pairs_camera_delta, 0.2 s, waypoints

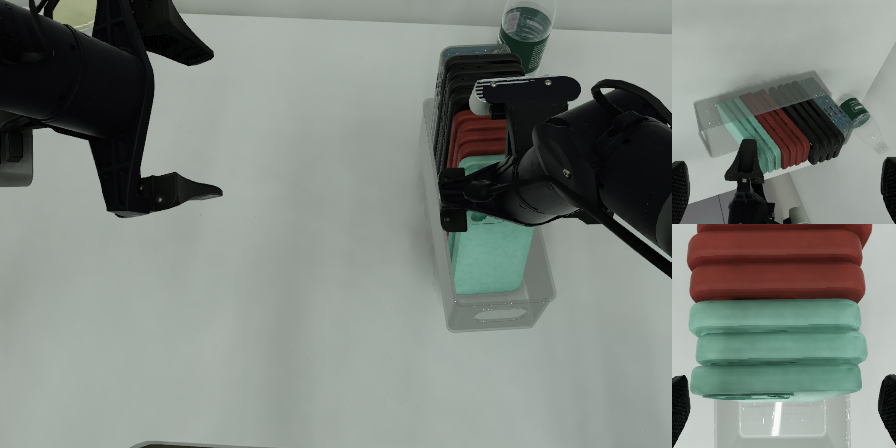R 160 -17 654, -2 16 99, 100 -5 3, 99. L -103 -75 514, 51 10 86, -9 -98 17, 99. Camera 691, 0 -50 -86

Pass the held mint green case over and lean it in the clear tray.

R: position x=+1 y=-3 z=-31 rotation rx=+0.2 ry=-0.2 rz=-0.2 grip=+1 | L: rotation rx=-0.1 ry=+0.0 rz=+0.1 grip=+1
